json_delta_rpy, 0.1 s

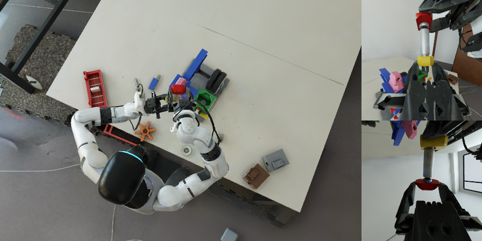R 345 -19 355, 77 52 -36, -47 85 23, 54. L 329 -7 267, 52 -79 34, -85 -51 11, 29. Camera 27 -169 1398, 21 9 -97, 41 -91 0

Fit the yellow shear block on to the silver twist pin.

{"right": {"position": {"x": -0.7, "y": 0.5, "z": -1.7}, "grip": 0.16}, "left": {"grip": 0.00}}
